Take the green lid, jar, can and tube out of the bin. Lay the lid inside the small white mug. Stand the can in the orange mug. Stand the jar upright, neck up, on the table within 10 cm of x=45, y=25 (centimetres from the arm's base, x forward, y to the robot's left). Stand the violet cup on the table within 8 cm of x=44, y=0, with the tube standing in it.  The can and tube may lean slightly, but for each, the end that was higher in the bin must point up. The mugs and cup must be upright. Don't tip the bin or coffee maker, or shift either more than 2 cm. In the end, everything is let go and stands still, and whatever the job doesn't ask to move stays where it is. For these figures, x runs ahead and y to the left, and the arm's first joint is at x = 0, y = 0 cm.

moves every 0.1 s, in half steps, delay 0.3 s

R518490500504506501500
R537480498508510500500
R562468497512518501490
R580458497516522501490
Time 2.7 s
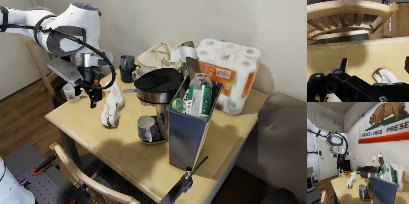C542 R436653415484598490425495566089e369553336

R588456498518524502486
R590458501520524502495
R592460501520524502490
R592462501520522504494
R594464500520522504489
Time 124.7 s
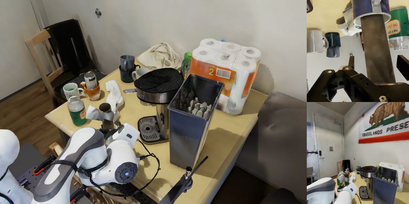C542 R455688421472540587404494472071e409627273

R498426469500502502510e452468488
R498434471
R494460480
R493482486
R491496494
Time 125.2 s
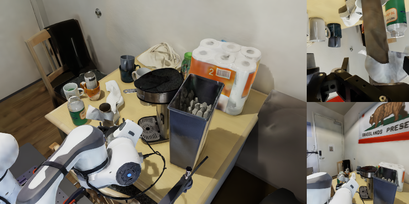C542 R458674414472538588404496471088e400624269

R491500496
R493500496
R493500496
R495500497
R497500497
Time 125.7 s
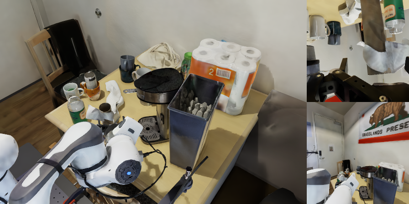C542 R458670412472539588404496471090e398621269

hold
hold
hold
hold
hold
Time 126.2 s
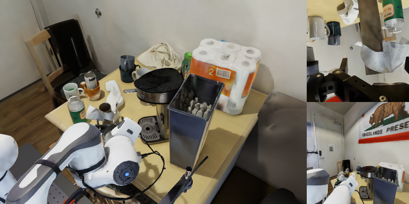C542 R457670412472539588404494472090e396621269

hold
hold
hold
hold
hold
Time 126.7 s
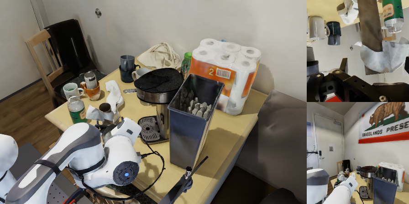C542 R457670412472539588404494472089e396621269

hold
hold
hold
hold
hold
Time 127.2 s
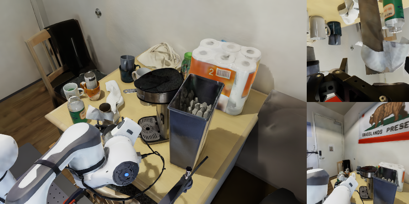C542 R457670412473539588404494473089e396621269

done
